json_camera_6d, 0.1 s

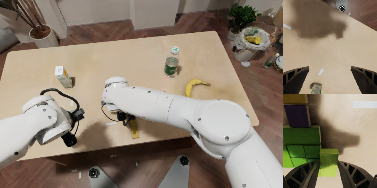R -93 35 815, -7 15 99, -99 14 -9, 26. L -272 107 668, -20 20 96, -82 50 -28, 70. Camera 772, 1 -48 -88
{"right": {"position": [-0.093, 0.035, 0.815], "rotation": [0.147, 0.979, -0.141, -0.987, 0.135, -0.087], "gripper": 0.026}, "left": {"position": [-0.272, 0.107, 0.668], "rotation": [0.534, 0.843, -0.062, -0.820, 0.499, -0.279], "gripper": 0.070}}

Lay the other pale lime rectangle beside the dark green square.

{"right": {"position": [-0.096, 0.036, 0.817], "rotation": [0.153, 0.978, -0.141, -0.986, 0.142, -0.087], "gripper": 0.016}, "left": {"position": [-0.272, 0.107, 0.668], "rotation": [0.533, 0.844, -0.063, -0.821, 0.498, -0.279], "gripper": 0.070}}
